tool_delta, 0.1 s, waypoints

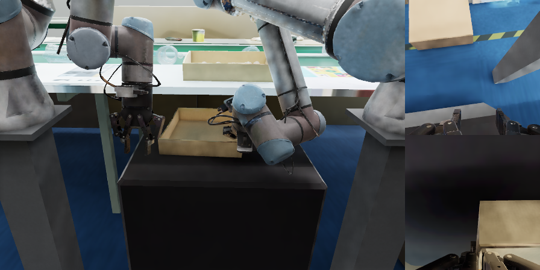R 136 412 879, 8 68 73, -99 0 11, 6. L -168 346 668, -4 97 -24, -99 0 17, 50. Camera 217, 0 41 91, 100 -1 0

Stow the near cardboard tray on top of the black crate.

R494500506500500500495 L500500501501500500501
